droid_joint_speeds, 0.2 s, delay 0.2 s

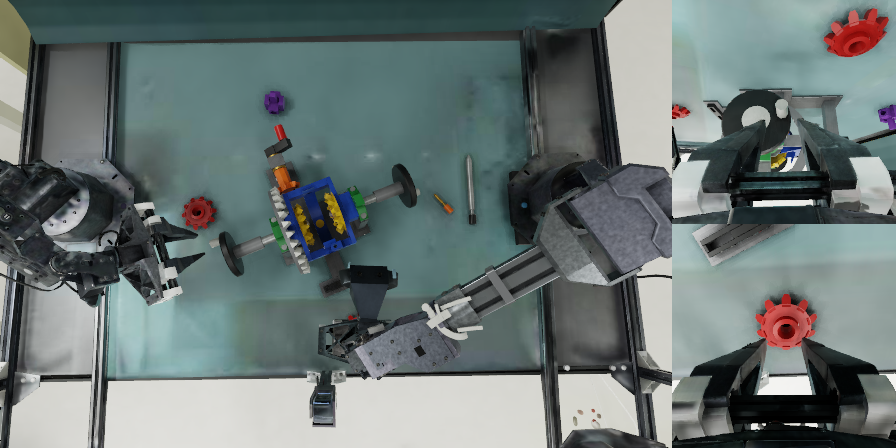R joints 31 28 -5 -1 66 124, -242 -66 56, 1 1 -100, -4 -100 -1, 35. L joints -45 -24 58 48 49 83, -85 219 118, 21 -57 -80, 93 36 -1, 30. Camera -161 -10 797, 16 -2 -99, -2 -100 2

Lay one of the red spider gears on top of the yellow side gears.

[0.00, 0.04, 0.02, 0.00, -0.06, 0.00, 0.43, 0.00, 0.00, 0.00, 0.00, 0.00, 0.00, 0.51]
